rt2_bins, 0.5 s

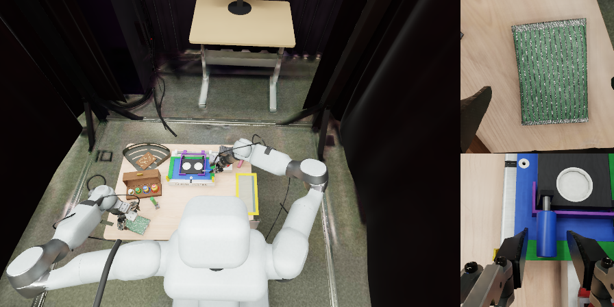R 519 75 126, 7 53 -84, 100 2 9, 38. L 239 457 65, -3 -11 -99, -95 32 -1, 99. Camera -104 -27 1366, 51 0 -86, 3 -100 2

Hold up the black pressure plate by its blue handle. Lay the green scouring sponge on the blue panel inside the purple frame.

0 129 137 113 127 128 128 235 126 131 91 128 128 128 1
